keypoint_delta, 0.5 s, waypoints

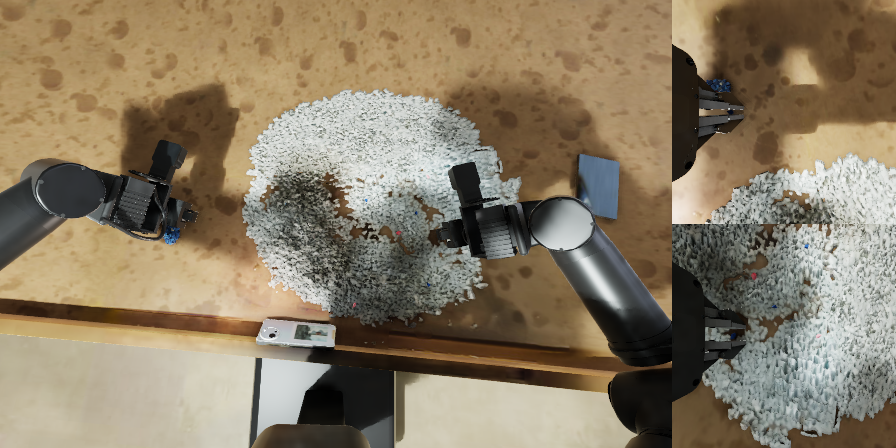R 262 740 127, -3 99 15, 97 0 23, 20. L -336 743 165, 4 99 10, 96 -1 -28, 8. Camera 762, 1 98 19, 100 -1 0

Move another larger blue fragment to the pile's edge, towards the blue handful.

R502506495496500500504500504 L499499500492500502508500498
